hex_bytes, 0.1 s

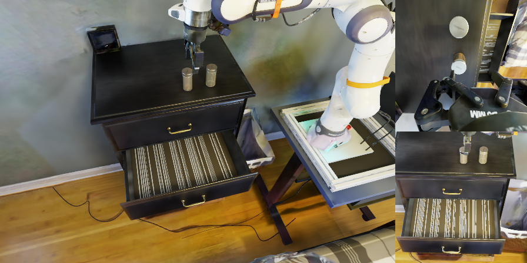R -12 523 717, -8 100 -2, 28 0 -96, 88. Camera 658, 1 79 61, 100 -2 0

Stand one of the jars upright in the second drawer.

8017DD8037F580581000E
